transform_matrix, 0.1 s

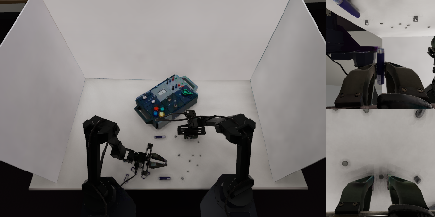R 315 -129 13, 0 12 -99, 1 99 12, 20. L 144 10 106, -17 -95 -25, 98 -18 0, 12. Camera -127 5 1078, 51 0 -86, -3 -100 -2
right matrix: -1.000 0.013 0.000 0.315 0.013 0.993 0.120 -0.129 0.002 0.120 -0.993 0.013; gripper: 0.020
left matrix: 0.044 0.984 -0.172 0.144 0.242 -0.178 -0.954 0.010 -0.969 0.001 -0.246 0.106; gripper: 0.012

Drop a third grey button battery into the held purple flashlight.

right gripper: 0.019
left matrix: 0.044 0.984 -0.172 0.144 0.242 -0.178 -0.954 0.011 -0.969 0.000 -0.246 0.106; gripper: 0.000
